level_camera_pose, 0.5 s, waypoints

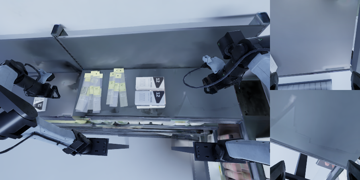R 279 545 230, -1 100 0, 92 0 38, 72. L -520 623 252, 3 100 -3, 99 -3 -13, 89. Camera 710, -9 92 39, 99 10 0
R570636307499600500592500538072 L370656313503600497599497487089

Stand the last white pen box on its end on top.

R570636308499600500592501538073 L336662316501600498597499525098
